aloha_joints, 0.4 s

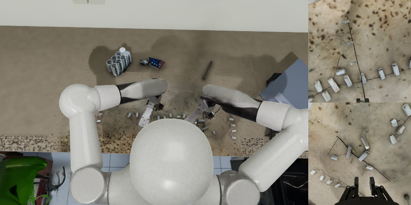R joints 117 45 -132 -113 12 20 65, 360 -219 118, 5 -12 -99, 77 64 -4, 23. L joints -94 13 117 -79 17 -39 -56, 408 33 53, 0 0 -100, 34 94 0, 10. Camera -10 37 1220, 36 0 -93, 2 -100 1
[-1.637, 0.226, 2.041, -1.387, 0.300, -0.688, -0.974, 0.14, 2.051, 0.794, -2.310, -1.971, 0.209, 0.352, 1.136, 0.33]

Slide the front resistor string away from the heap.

[-1.670, 0.472, 2.077, -1.524, 0.376, -0.676, -0.913, 0.00, 2.051, 0.794, -2.310, -1.971, 0.209, 0.352, 1.136, 0.34]
